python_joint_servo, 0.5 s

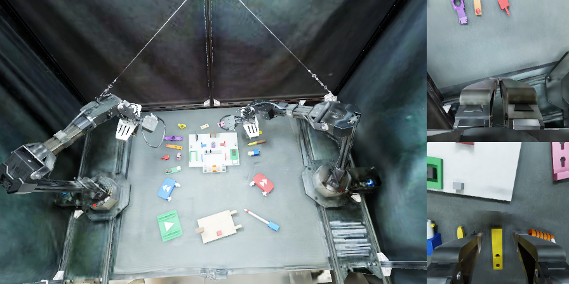R joints -42 19 16 4 53 -51, 260 -161 21, -1 6 -100, 99 13 0, 40. L joints 51 -16 28 1 78 66, 206 315 171, 0 0 -100, -96 28 0, 0. Camera -269 8 1036, 44 -1 -90, -5 -100 -2
right.servo_j([-0.731, 0.328, 0.275, 0.078, 0.922, -0.889])
right.gripper.move(0.040)
left.servo_j([0.892, -0.285, 0.495, 0.014, 1.370, 1.145])
left.gripper.move(0.000)

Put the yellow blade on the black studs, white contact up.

right.servo_j([-0.731, 0.347, 0.289, 0.081, 0.900, -0.909])
